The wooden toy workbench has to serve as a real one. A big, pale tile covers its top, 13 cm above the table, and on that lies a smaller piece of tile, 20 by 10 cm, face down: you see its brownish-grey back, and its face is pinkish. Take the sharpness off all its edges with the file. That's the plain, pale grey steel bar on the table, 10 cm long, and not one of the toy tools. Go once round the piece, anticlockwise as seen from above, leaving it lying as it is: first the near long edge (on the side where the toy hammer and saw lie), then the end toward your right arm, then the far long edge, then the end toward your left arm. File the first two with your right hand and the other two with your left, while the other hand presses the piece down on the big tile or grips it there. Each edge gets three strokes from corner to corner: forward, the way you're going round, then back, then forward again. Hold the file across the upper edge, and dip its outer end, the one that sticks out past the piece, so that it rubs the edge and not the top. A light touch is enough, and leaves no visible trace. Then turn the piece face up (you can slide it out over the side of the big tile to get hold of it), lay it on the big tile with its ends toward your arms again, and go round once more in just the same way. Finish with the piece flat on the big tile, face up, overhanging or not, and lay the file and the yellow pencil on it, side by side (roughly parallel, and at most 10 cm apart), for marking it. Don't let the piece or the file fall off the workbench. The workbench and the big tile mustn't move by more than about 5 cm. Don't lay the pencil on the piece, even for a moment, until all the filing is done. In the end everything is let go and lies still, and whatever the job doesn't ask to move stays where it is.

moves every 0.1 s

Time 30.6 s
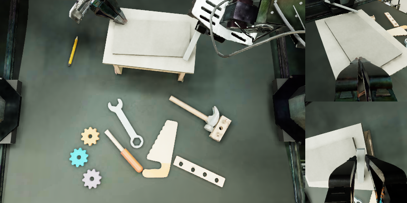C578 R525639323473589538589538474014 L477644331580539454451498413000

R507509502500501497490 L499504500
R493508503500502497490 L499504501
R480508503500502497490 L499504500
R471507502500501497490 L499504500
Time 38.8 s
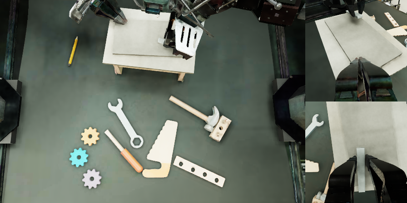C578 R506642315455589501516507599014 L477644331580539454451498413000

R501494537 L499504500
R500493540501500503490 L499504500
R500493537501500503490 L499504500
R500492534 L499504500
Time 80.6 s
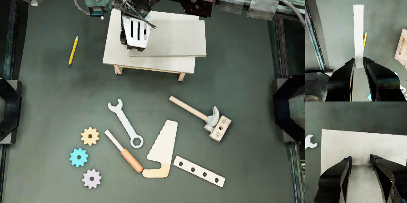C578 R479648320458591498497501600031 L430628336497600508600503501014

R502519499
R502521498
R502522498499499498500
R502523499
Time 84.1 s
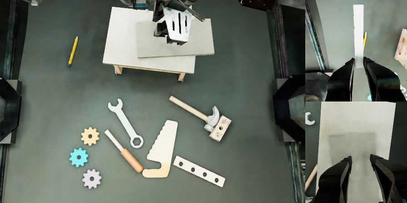C578 R500639322454589505493491599031 L430628336497600508600503501014

R516490498521491507500
R515491498521490507500
R515492499520489506500
R515493499520489506505
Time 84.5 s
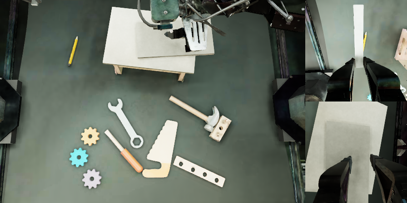C578 R506638323446582520483467593032 L430628336497600508600503501014

R516494498520489506505
R516494497520489506500
R515494497519489506500
R516495497519489506500
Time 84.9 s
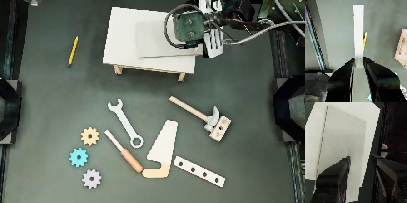C578 R512636324437572530475445580036 L430628336497600508600503501014

R516496498519489506500
R516496498519488506500
R517497499519489506500
R518497501518490506500
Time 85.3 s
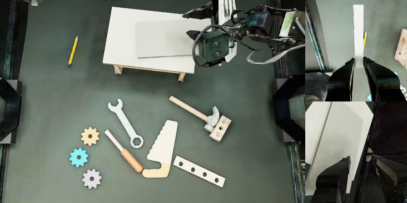C578 R518635325427559535470426561036 L430628336497600508600503501014

R519497500518490506500
R520499500518490505500
R520499500519490505500
R520500500519490504500
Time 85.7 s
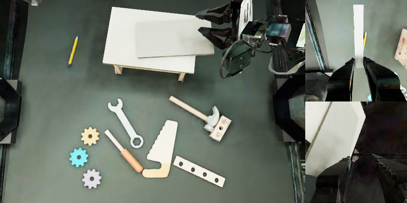C578 R524633326418544537470413538036 L430628336497600508600503501014

R520500499518490504500
R521502499518490504500
R521503498518490504500
R522506498518490503505
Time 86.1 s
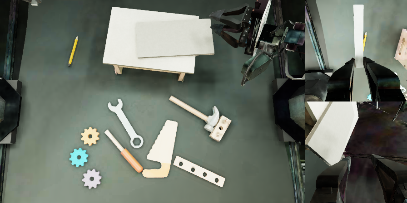C578 R532632327412530536473405513037 L430628336497600508600503501014

R522506498518490503505
R522511497516487503500
R521516497514485503500
R514523496505483504500
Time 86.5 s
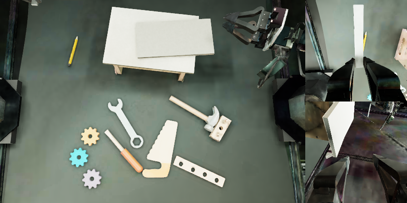C578 R539633328406518527478403488040 L430628336497600508600503501014

R506525494498482504500
R501520494495486504500
R499515497494488505500
R498513498493489506500
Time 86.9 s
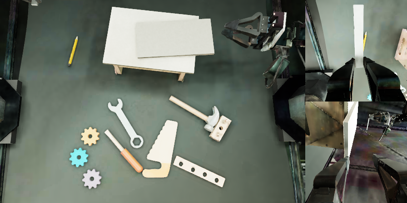C578 R540640326402514510485402489040 L430628336497600508600503501014

R499512499493490506500
R499509498495492504500
R499508498495492505500
R498508498495492505500
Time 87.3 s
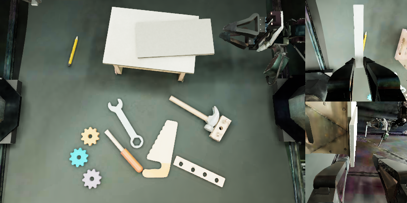C578 R539643325400508500492401494040 L430628336497600508600503501014

R499509499493492506500
R499509499493492506500
R500505499495494505500
R500503499497497502500
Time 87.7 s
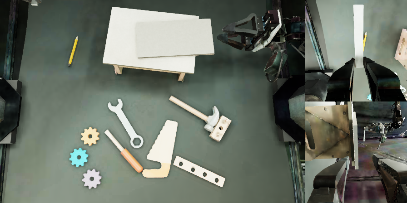C578 R538645325400502493498400499040 L430628336497600508600503501014

R500501498
R500501498
hold
hold
hold
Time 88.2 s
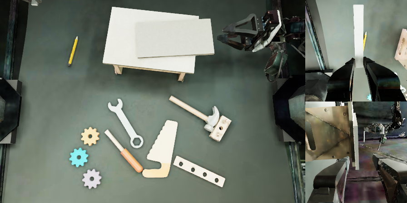C578 R538645325400502492498400499040 L430628336497600508600503501014

hold
hold
R489501499
R479502499
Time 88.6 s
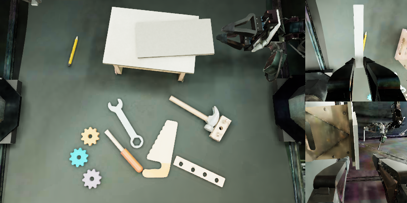C578 R537645325400502493498400500040 L430628336497600508600503501014

R471502497
R469502497
R480502499500500500460
R490501499501500500460
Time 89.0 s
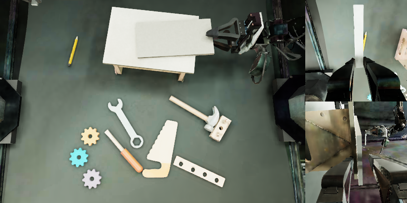C578 R529646324400502491498400501017 L430628336497600508600503501014

R497501501501501500474
R499500501501500500493
R499498501501500500493
R499498500501500500493
R499477499501503500493
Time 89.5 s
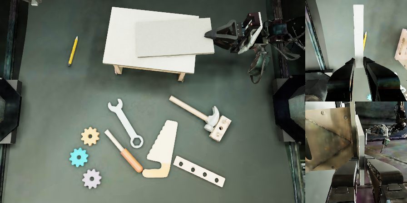C578 R528646324400503492497400500008 L430628336497600508600503501014

R498455498501505500493
R498448493501511501493
R498454489501517501493
R499473490477513503493
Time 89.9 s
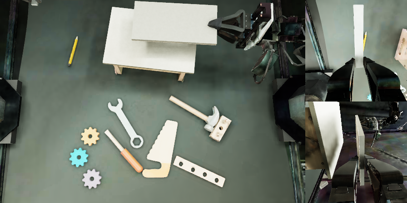C578 R527630323400503505497400503008 L430628336497600508600503501014

R500488495454506506493
R502498501442503508493
R502500502441501508493
R502499501441501508493
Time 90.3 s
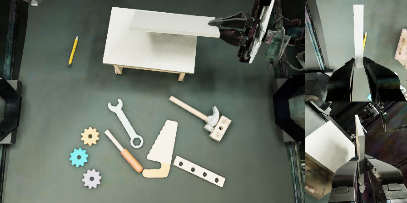C578 R527630320400503507503427569008 L430628336497600508600503501014

R502499502442501508493
R501498503442501509493
R501497503442501509493
R501497503442501509493
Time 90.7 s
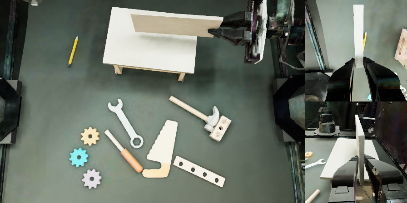C578 R527629318400502507507498600008 L430628336497600508600503501014

R500497503442501509493
R500497504442501509493
R500497504442501509493
R500497504443501509493
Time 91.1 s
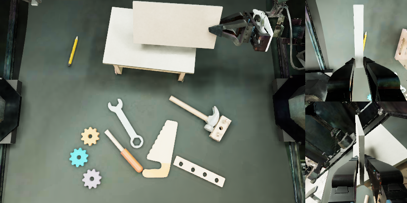C578 R527628317400501508506570571008 L430628336497600508600503501014

R500497504443501509493
R500496504443501509493
R500497504443501509493
R499507502466501506493
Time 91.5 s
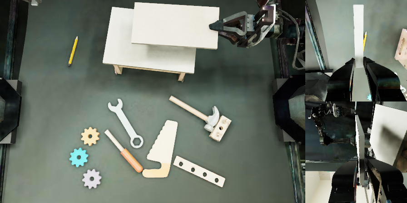C578 R527626318400500509501600506008 L430628336497600508600503501014

R499515499488501503493
R499518497
R499513495
R499511496
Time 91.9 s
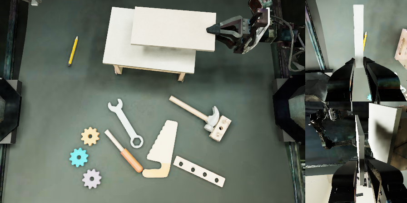C578 R527631319401500510500600499008 L430628336497600508600503501014

R500510496
R500510495
R500509496
R500509495
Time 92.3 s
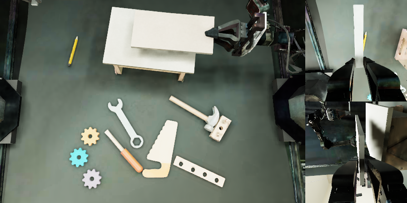C578 R527634318401500510499600499008 L430628336497600508600503501014

R500508496
R500508495
R500506495
R500503496
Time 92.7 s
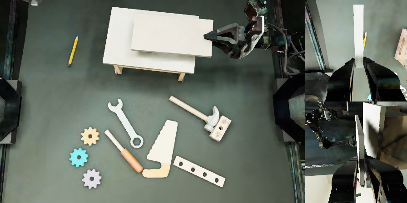C578 R527637317401500510499600499008 L430628336497600508600503501014

R500501497
R501501497
R501501497
R501500497
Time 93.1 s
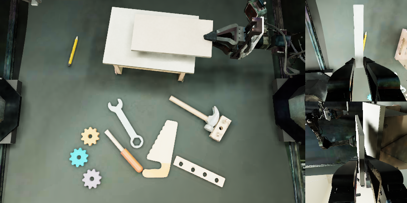C578 R527637317401499510499600499008 L430628336497600508600503501014

R500500498
hold
hold
hold
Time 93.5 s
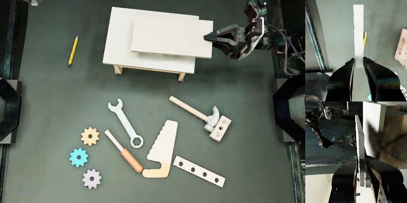C578 R527637317401499510499600500008 L430628336497600508600503501014

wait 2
R500507499500501500493
R500515498500503500493
R500516499
R500515500
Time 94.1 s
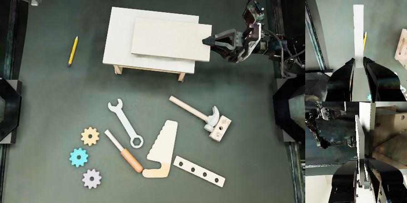C578 R526641316401499512499600501008 L430628336497600508600503501014

R500509501499501500527
R501504501499501500527
R500501500500500500519
R500502499
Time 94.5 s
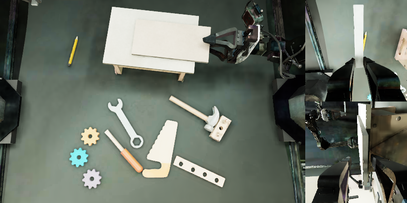C578 R527642317401498513498600501033 L430628336497600508600503501014

R500503500
R500503499
R500502500
R515501498
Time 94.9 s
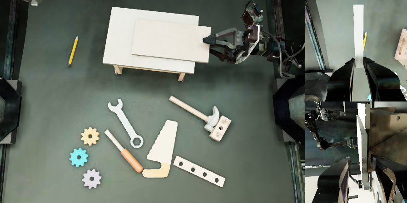C578 R527643316401499512499600500033 L430628336497600508600503501014

R530501496
R533500498
R521498499500501500467
R508497498500500500467
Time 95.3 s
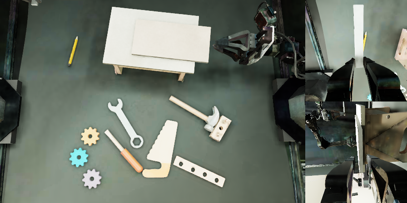C578 R535643316401499512499600500010 L430628336497600508600503501014

R502498497500500500481
R502499500
hold
hold
R493499501 L514502494500503500490
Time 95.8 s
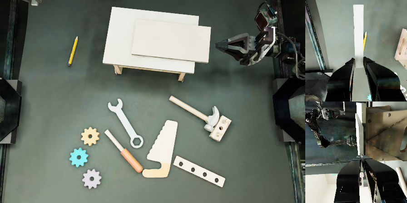C578 R535643316401499513499600500000 L430628336497600508600503501014

R484498503 L528502489500505500490
R477498503 L539503485500507500490
R476497504 L542503483500507500490
R477497506 L542502484501507500490
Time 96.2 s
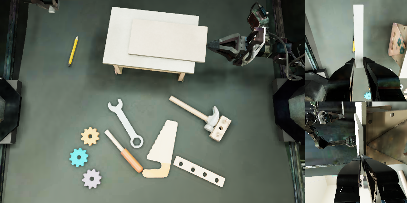C578 R529643315401500513500600499000 L442629332497600508600503493014

R478497506 L541502485501507500490
R490494504 L541502485501507500490
R502491502 L540502485501507500490
R509487502 L540501484501507499490
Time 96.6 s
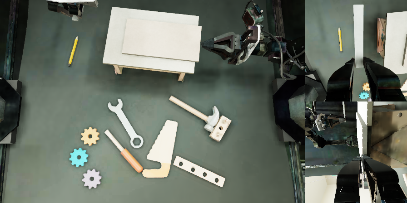C578 R527641315401500512500600500000 L456630327498600509599503485014

R508491502 L541501484500507499490
R504496502 L541501484500507500490
L541500484501507500490
R502494501504502498514 L541500482501507500490
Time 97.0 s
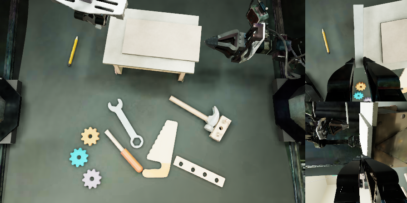C578 R528639316401500513500600501002 L470631322499600510597504476014

R503488501508504495506 L540500483501507499490
R504483501511506494500 L540500483501507499490
R503481500512507494500 L540500483500506499490
R503480500512507494500 L541500483501507499490
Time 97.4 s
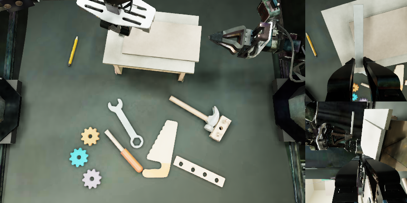C578 R530634316402504520507599514003 L483632317500599510595504469014

R503479500512507494505 L541500483501507499490
R500480503509509491507 L538506483501507499490
R496481504506510489506 L536511484501506499490
R494482505504508490500 L530512487500505500490
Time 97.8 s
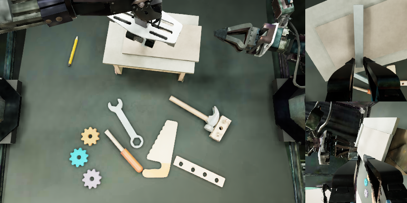C578 R530629316406512530520595524008 L496636312500599511592504462014

R488484509499508488505 L518509492500503499490
R483487513495509485505 L507508496
R480491512492509483505 L503505498
R479493511490508484500 L500507498
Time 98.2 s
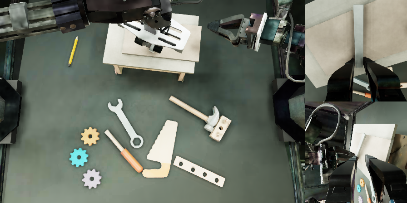C578 R526627320414532539541590517014 L500640311502599511592503461014

R479495510487507484500 L499505498500501500520
R479497510486507484500 L498502498500501500520
R479498509486507484506 L499485498500501500516
R479498509487506484506 L499469498
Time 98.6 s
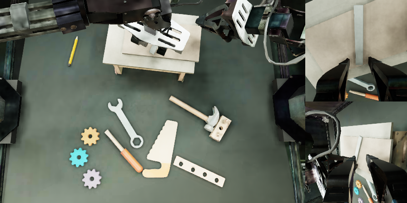C578 R520629323427556539560580498018 L500639311501599511592503460033

R484496506492504490500 L499472498
R485496507491503491500 L495480502507503495500
R482496507488504489500 L491485506514505491500
R480497508485505487500 L487484507518508488500
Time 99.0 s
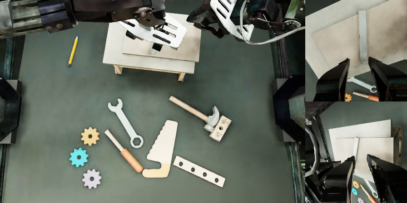C578 R516631324439572534572568484020 L497634313506598520590503458033

R481497509485505487500 L486483506518509487500
R482497509485504487506 L486485507517510487495
R483498510484505487506 L485486508517511487495
R483498510483504487506 L486487508516512487495
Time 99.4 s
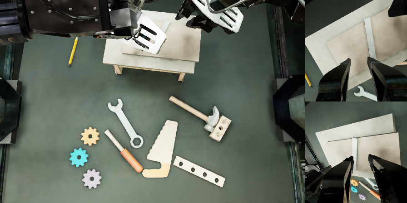C578 R511634325456587521582549469026 L492632316523589538585501447028

R483498510483503488500 L488488506516514487500
R484498510483502488500 L490490507515514487500
R484498510483501489500 L491492506514515488500
R487501508482500489500 L493493506513516488495
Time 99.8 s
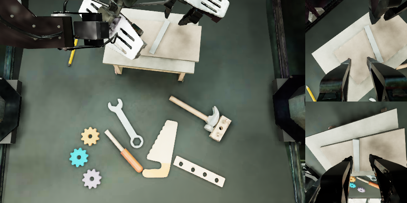C578 R507637327473596501588525460028 L488630317543577548574500433026

R488502507482500489500 L492495508513516488495
R492507506482499489506 L493496509512516488495
R496511504482499489506 L494497509511517489500
R497505503489499494500 L495498508510518489495
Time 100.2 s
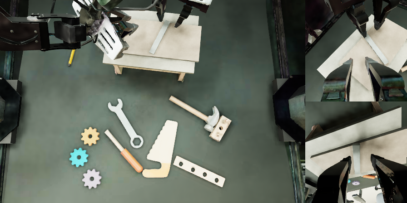C578 R506642327489597480591501458033 L485629321562562548560502420020

R497497504496500498500 L495499508509518489500
R497492503 L496501507507519491495
R497491503 L496501507507521492500
R496492503 L497501507505521492495
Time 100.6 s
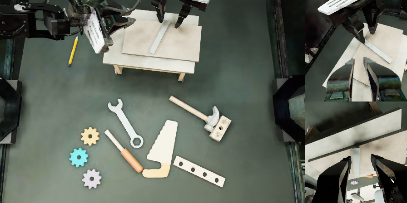C578 R506643327491597477591499458034 L484629324579549536539504408014

R496492503 L497502507503521492500
R498493502 L497506506501522495500
R499497501 L498507505500522496500
R500497501 L499504505499522496500
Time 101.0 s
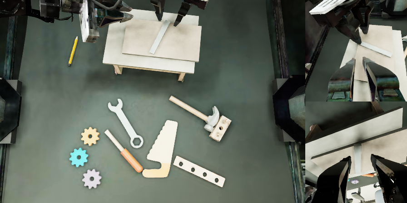C578 R505642328490597478591500458034 L483630327589543514514504401012

R499498501 L500502506499523496500
L500502506498523497495
L500501506498523498495
L501501505498522498500
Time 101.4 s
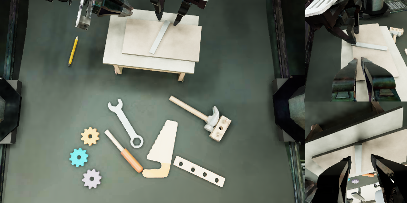C578 R505641328490597478591500458034 L482631330591540488485503401005

L501502505498522499500
L501502504498522500500
L500503504498522500500
L502511503497521501495
